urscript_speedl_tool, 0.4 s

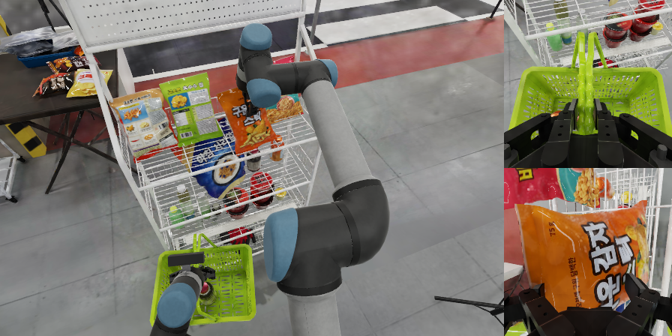R -24 574 786, -12 93 35, 32 37 -87, 85. L -172 864 333, -5 81 58, 99 -1 10, 19. Camera 1634, 0 76 66, 100 0 0

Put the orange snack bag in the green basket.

speedl(in_tool([-0.001, -0.001, 0.002, 0.00, 0.00, 0.00]), a=5) # right
rq_move(0) # right
speedl(in_tool([0.000, 0.000, 0.000, 0.00, 0.00, 0.00]), a=5) # left
rq_move(254) # left
